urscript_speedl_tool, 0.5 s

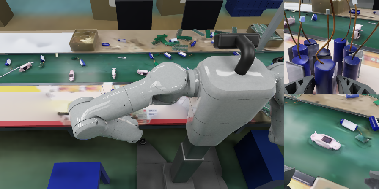R 699 738 783, -29 57 77, 93 -2 37, 79. L -156 833 613, -42 26 87, 90 -2 44, 22. Camera 886, 0 78 63, 100 0 0

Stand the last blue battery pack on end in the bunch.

speedl(in_tool([0.000, 0.000, 0.000, 0.00, 0.00, 0.00]), a=5) # right
rq_move(0) # right
speedl(in_tool([-0.014, 0.000, 0.007, 0.00, 0.00, -0.02]), a=5) # left
rq_move(144) # left
